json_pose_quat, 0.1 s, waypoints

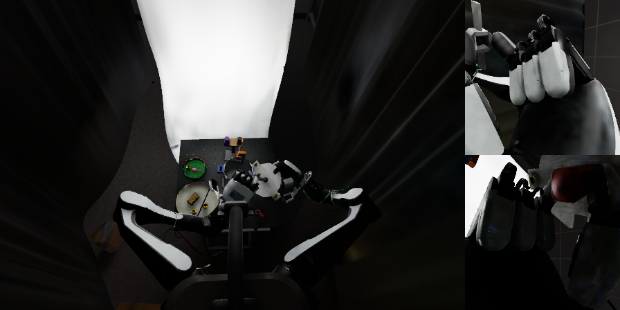R 356 -141 212, -34 78 53, -92 -40 0, 27, tips 40 97 68, 43 48 76, 23 76 1, 39 72 -12, 53 71 -25. L 325 -67 293, 44 -79 -41, 16 -39 91, 19, tips 34 -95 75, 36 -53 81, 15 -76 10, 30 -76 -4, 44 -76 -15. Camera -127 35 1157, 54 -3 -84, -4 -100 1
{"right": {"position": [0.356, -0.141, 0.212], "rotation": [0.479, -0.408, 0.266, 0.731], "gripper": 0.027, "thumb": [0.040, 0.097, 0.068], "index": [0.043, 0.048, 0.076], "middle": [0.023, 0.076, 0.001], "ring": [0.039, 0.072, -0.012], "little": [0.053, 0.071, -0.025]}, "left": {"position": [0.325, -0.067, 0.293], "rotation": [0.520, 0.819, 0.191, 0.150], "gripper": 0.019, "thumb": [0.034, -0.095, 0.075], "index": [0.036, -0.053, 0.081], "middle": [0.015, -0.076, 0.010], "ring": [0.030, -0.076, -0.004], "little": [0.044, -0.076, -0.015]}}

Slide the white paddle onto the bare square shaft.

{"right": {"position": [0.355, -0.143, 0.211], "rotation": [0.480, -0.409, 0.267, 0.728], "gripper": 0.000}, "left": {"position": [0.328, -0.066, 0.285], "rotation": [0.513, 0.821, 0.198, 0.155], "gripper": 0.000}}
